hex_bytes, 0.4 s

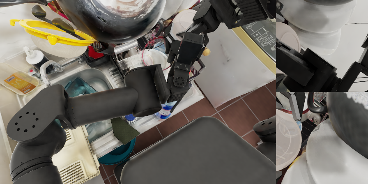R 151 462 382, -46 82 35, 52 -8 85, 100. L 154 448 356, 26 6 96, 97 2 -26, 88. Camera 792, 0 95 31, 100 0 0

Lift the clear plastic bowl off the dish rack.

8798006598008008001C499E8877A47FC8017FE30D
